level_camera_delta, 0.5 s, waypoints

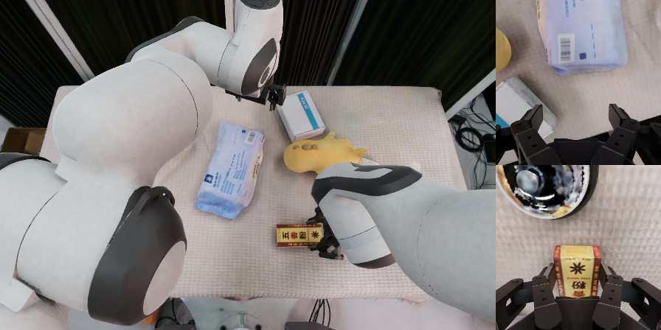R 179 819 135, -40 92 0, 1 0 -100, 50. L 36 729 459, 2 100 1, -94 2 34, 79. Camera 845, 2 93 36, 100 -2 0

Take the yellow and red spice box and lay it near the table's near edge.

R500500499500500500460 L490515508498501503501
